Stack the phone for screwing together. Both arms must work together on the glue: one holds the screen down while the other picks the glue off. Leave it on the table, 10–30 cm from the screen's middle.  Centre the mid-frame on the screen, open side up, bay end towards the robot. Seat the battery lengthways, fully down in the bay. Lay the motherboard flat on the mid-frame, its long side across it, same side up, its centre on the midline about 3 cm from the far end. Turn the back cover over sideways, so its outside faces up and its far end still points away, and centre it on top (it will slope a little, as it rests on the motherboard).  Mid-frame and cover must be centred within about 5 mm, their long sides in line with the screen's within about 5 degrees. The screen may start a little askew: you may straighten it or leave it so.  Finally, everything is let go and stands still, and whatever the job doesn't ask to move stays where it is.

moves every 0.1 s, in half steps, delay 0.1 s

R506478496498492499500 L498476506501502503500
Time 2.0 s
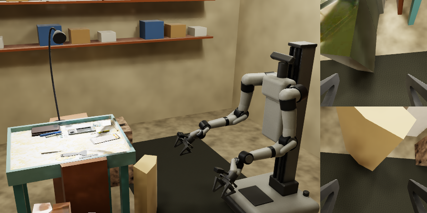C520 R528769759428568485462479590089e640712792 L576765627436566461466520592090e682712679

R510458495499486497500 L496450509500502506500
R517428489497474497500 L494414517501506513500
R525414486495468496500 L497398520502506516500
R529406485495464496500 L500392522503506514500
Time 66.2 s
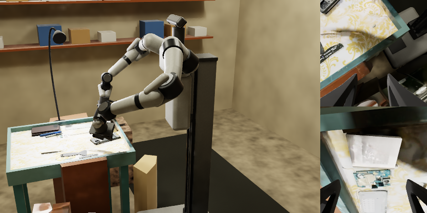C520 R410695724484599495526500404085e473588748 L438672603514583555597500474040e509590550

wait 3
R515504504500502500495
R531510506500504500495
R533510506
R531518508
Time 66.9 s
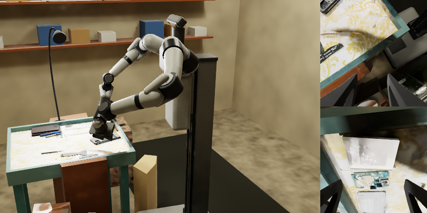C520 R412696724483598494526499403080e474587748 L438672603514583555597500474040e509590550

R517518504
R522522504
R519520505
R513516505
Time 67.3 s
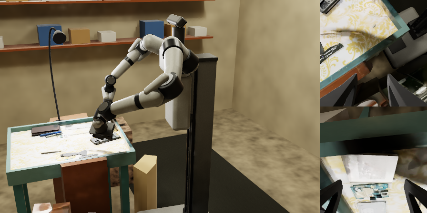C520 R415700724483598494525498403080e475588748 L438672603514583555597500474040e509590550

R507514504
R507516506
R508514502
R506510501
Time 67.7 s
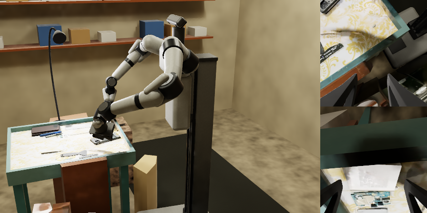C520 R416703725483598494525499403080e475590748 L438672603514583555597500474040e509590550

R501506502
R503506503
R503506503
R503504503
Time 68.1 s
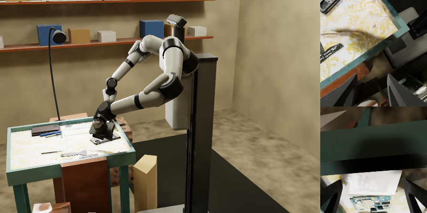C520 R416704725484598494525499403080e475591748 L438672603514583555597500474040e509590550

R501502502
hold
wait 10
R501500502502500500475
R501500502502500500475
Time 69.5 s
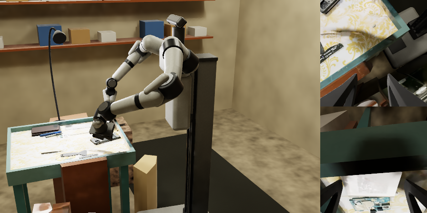C520 R416704725483598495525499403069e475591748 L438672603514583555597500474040e509590550

R502500500500500500486
R502498500500500500489
R502498500500500500489
R502498500500500500489
R501478502
R501456502
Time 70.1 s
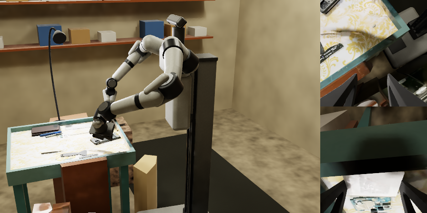C520 R417704725483598495525499403067e475589748 L438672603514583555597500474040e509590550

R503438497500502500490
R497426497502506500490
R501448473500518500490
R503474455500530500490
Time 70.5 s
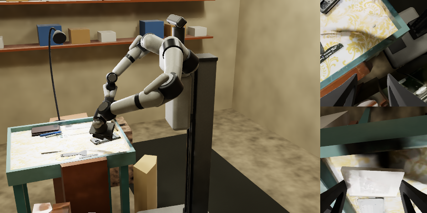C520 R417693723483599497519500402067e476583749 L438672603514583555597500474040e509590550

R511492443500534500490
R513494435498534500490
R505490433498534501490
R502490435498534501490
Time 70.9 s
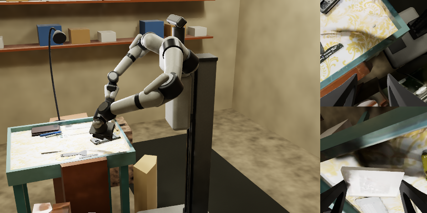C520 R420694714484599501496501400067e477582749 L438672603514583555597500474040e509590550

R507492434498534500490
R509492432498534500490
R509492432498534501490
R509492434498534501490
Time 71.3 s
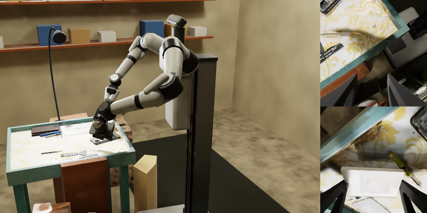C520 R421693702484599506471501404067e476585748 L438672603514583555597500474040e509590550

R511494433498534500490
R514494431496534499490
R516496430496534499490
R519500433497534497490
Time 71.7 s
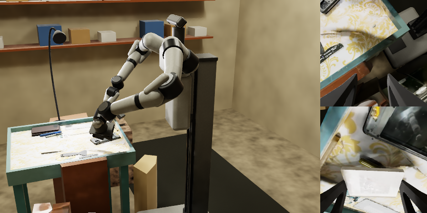C520 R422692689484598510445500417067e473592746 L438672603514583555597500474040e509590550

R520500431497534497490
R517498432497530497490
R512498452497518497490
R508498461498514500490
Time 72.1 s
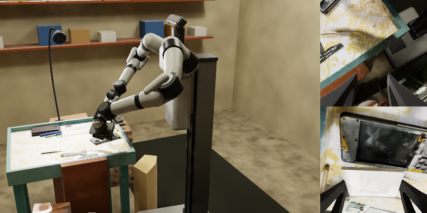C520 R425692678488599512429500430067e470600742 L438672603514583555597500474040e509590550

R507500467500518502490
R508502461498516500490
R508502469498510500490
R502506486
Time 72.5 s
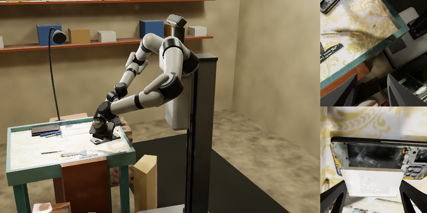C520 R426692672489599513421499438067e469606739 L438672603514583555597500474040e509590550

R500514498
R500516500
R499514498
R499512496500500502490
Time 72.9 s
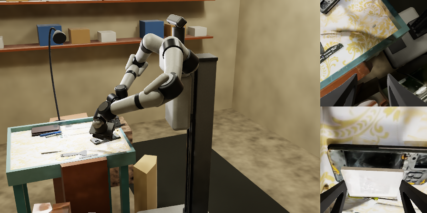C520 R427695672490599514421501439067e468608737 L438672603514583555597500474040e509590550

R497512495
R497508495
R497502497
R495498497
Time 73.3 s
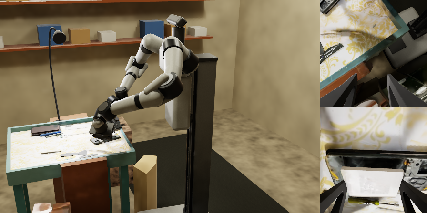C520 R427697672491599514420501440067e468609736 L438672603514583555597500474040e509590550

R495498497
R495498497
R494498499
R496498499
hold
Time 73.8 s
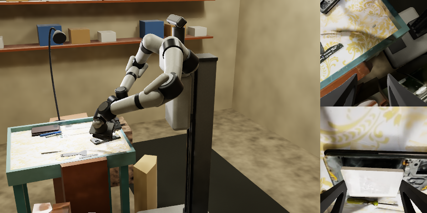C520 R427697672490599514420500439067e468610736 L438672603514583555597500474040e509590550

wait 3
R498504500
R498510500500496500490
R499508498
R502508499
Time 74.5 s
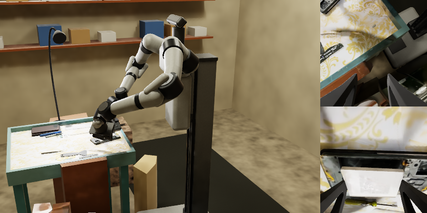C520 R426699672489598514421500438067e468610736 L438672603514583555597500474040e509590550

R500510498
R500508498
R501504496
R499498496
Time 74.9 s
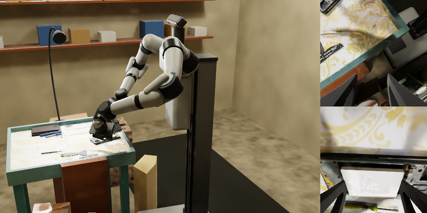C520 R426700672489598514421500438067e468611736 L438672603514583555597500474040e509590550

hold
hold
hold
R500498500500500500514
R500498500500500500510
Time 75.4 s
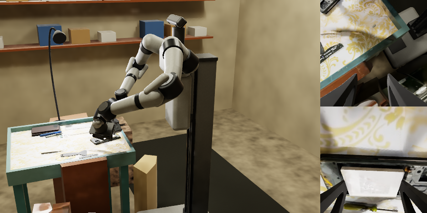C520 R427701672489599514422500438069e468611736 L438672603514583555597500474040e509590550

R498498500500500500507
hold
hold
hold
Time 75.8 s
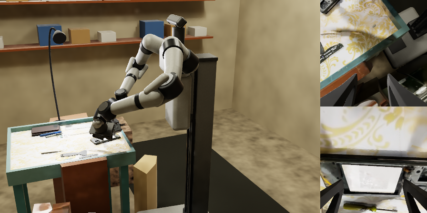C520 R426700671489599513422500438077e468610736 L438672603514583555597500474040e509590550

R500484500
R500472500
R500450502
R497436512500498498500
R487454534500482498500
R476478552502470499500
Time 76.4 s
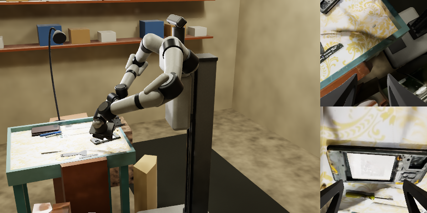C520 R426691672489599511426499433077e469605739 L438672603514583555597500474040e509590550

R471494565502466500500
R469496564502466500500
R467494566502466500500
R467494564502466500500
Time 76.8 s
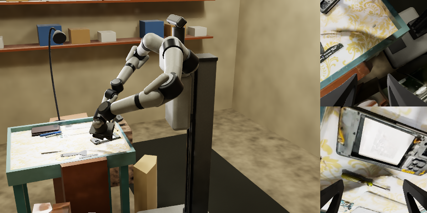C520 R421692683487599508446500416077e471595744 L438672603514583555597500474040e509590550

R468494562501466502500
R468494560501464502500
R466492561501464502500
R464492561501464502500
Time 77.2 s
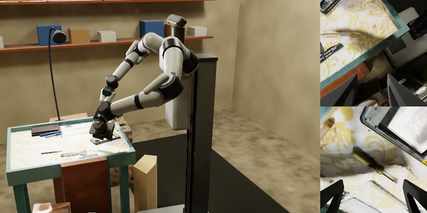C520 R416692692485599504467499405077e472590746 L438672603514583555597500474040e509590550

R464492561501464502500
R466492559500464502500
R467492558500466502500
R469492558501466502500
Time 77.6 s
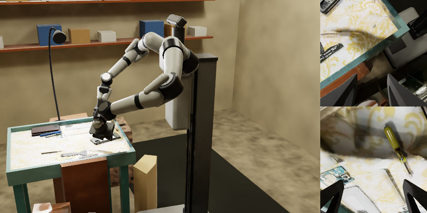C520 R409692706484599499497499400077e471589746 L438672603514583555597500474040e509590550

R469494556502464500500
R471496548500464500500
R481498526498478500500
R487498519498482500500
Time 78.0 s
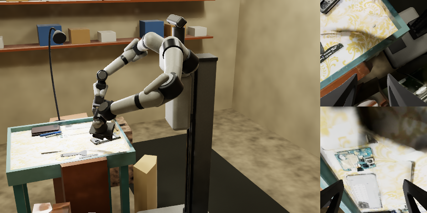C520 R403691716483598497519500402077e470589745 L438672603514583555597500474040e509590550

R491502520498480500500
R487500528500482500500
R491500520500488500500
R496506507498492500500
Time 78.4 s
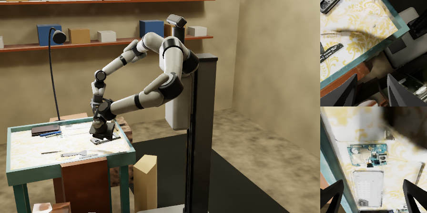C520 R401691720483598495530500405077e469591745 L438672603514583555597500474040e509590550

R499512504
R500514502
R500514502500498500500
R498512501
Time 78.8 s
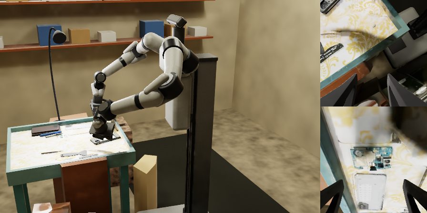C520 R401694721484599494533500406077e469593744 L438672603514583555597500474040e509590550

R497512503500496500500
R498506501
hold
R497496497
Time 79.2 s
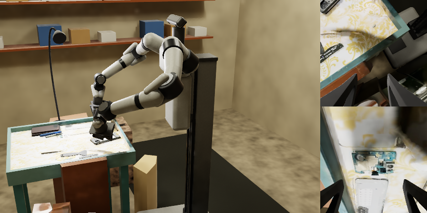C520 R401695722484599494535500406077e468595743 L438672603514583555597500474040e509590550

R497498497
R499498496
R498496500
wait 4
R508510502
R515520504
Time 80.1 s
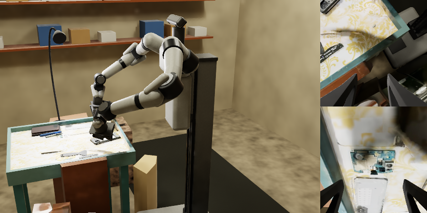C520 R400696721483598493535499406077e468595743 L438672603514583555597500474040e509590550

R523528506500498498500
R521520505
R514518503
R506516501
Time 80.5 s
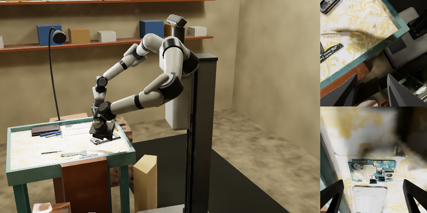C520 R402699722483598493535499406077e469596743 L438672603514583555597500474040e509590550

R508520502
R508520500
R506516500
R503512503
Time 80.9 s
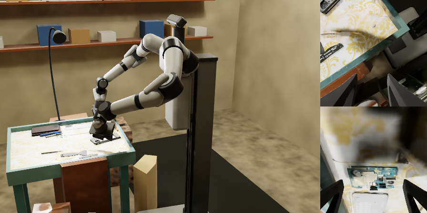C520 R403702722484598493535500406077e469598743 L438672603514583555597500474040e509590550

R501510502
R502508500
R502508500
R500504502
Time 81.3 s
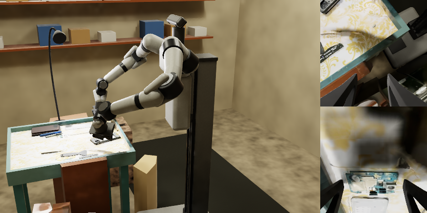C520 R403703722484598493536499407077e469599743 L438672603514583555597500474040e509590550

R501502502
hold
hold
R501502502500500500474
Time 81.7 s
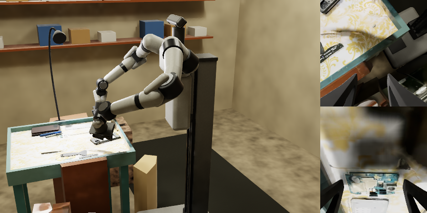C520 R403704722484598493536499407077e469599743 L438672603514583555597500474040e509590550

R501502502500500500474
R500500502500500500486
R502500500500500500488
R502500500500500500488
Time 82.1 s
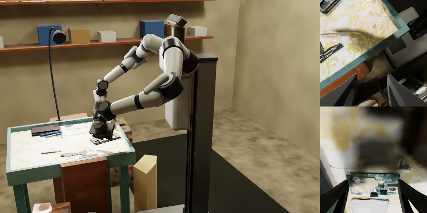C520 R403704722484598493536499407063e469598743 L438672603514583555597500474040e509590550

R502500500500500500488
R502478500
R502454500
R503438486500498500490
R502434478504496501490
R505456450502492500490
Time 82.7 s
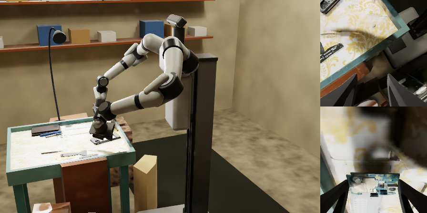C520 R405696719484598492537498407063e470594744 L438672603514583555597500474040e509590550

R513480435502490500490
R519494426500488500490
R513496448498492500490
R507492450500494500490
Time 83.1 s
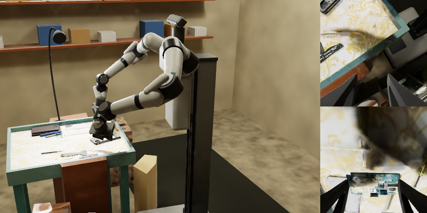C520 R407694707485598490543498410063e469593744 L438672603514583555597500474040e509590550

R509490442502492500490
R517490420500488500490
R513492439500492500490
R511492447500492500490
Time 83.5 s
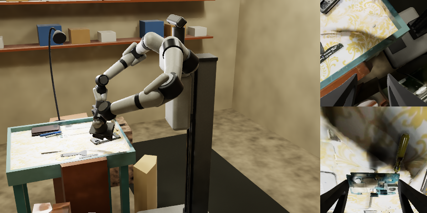C520 R409694698485598491547499412063e468594743 L438672603514583555597500474040e509590550

R511492441502490500490
R516490422500488500490
R514490438498492500490
R510490451500492500490
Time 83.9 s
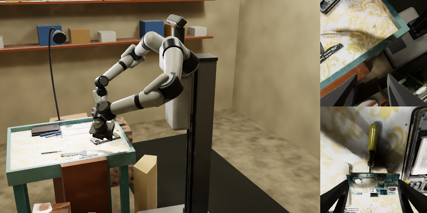C520 R412693685486598489552498415063e466597740 L438672603514583555597500474040e509590550

R509492457502492500490
R511492449500492500490
R510492451498492500490
R508492467
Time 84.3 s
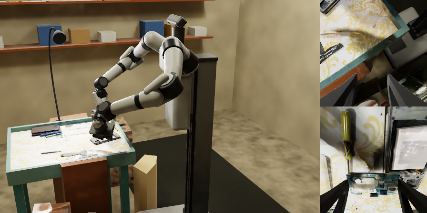C520 R414693679486598489555499417063e464599738 L438672603514583555597500474040e509590550

R506492477
R504500483
R503504486502496500490
R505508489
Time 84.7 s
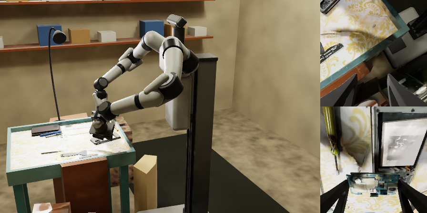C520 R414693673486598488557498418063e463601736 L438672603514583555597500474040e509590550

R503512497
R501512496
R503514495
R505508497
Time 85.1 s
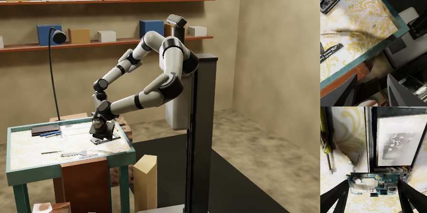C520 R414695672486598488558498418063e462602735 L438672603514583555597500474040e509590550

R503504503
R501500504
R501500504
R501500504
R501500504
hold
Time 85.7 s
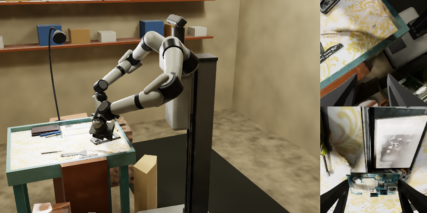C520 R415696672486598489558499418063e462603734 L438672603514583555597500474040e509590550

hold
hold
hold
R501500482500498500490
R500502469
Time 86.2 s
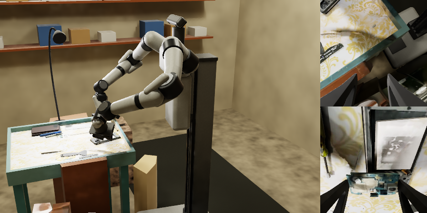C520 R415696672486599490558500418063e462604734 L438672603514583555597500474040e509590550

R502500461
R502498476
R501500482
R500504484
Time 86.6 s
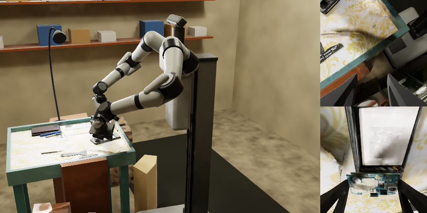C520 R415697667486598490558500419063e461606731 L438672603514583555597500474040e509590550

R501504480
R503502482498498500490
R502506492
R502510499
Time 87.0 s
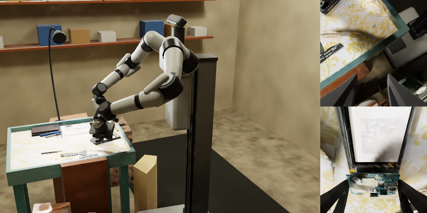C520 R414698664485598489559500419063e460607730 L438672603514583555597500474040e509590550

R502514499
R508510494
R508504492
R506500493
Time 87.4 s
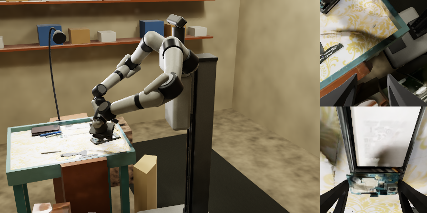C520 R414700665485598491559501419063e460608729 L438672603514583555597500474040e509590550

R503498495
R503498495
R503498495
R503500497
hold
